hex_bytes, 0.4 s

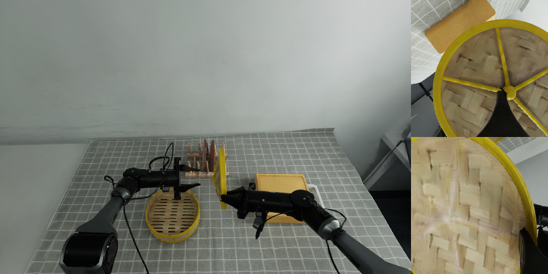R 45 618 346, -90 32 30, -40 -32 -86, 10. L -52 657 449, 92 31 24, 0 -62 79, 42. Camera 890, -2 71 70, 100 3 0

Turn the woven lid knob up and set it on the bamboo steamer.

7FE7FE8008007FF801FFF7907CB91C80F7A87FA94C
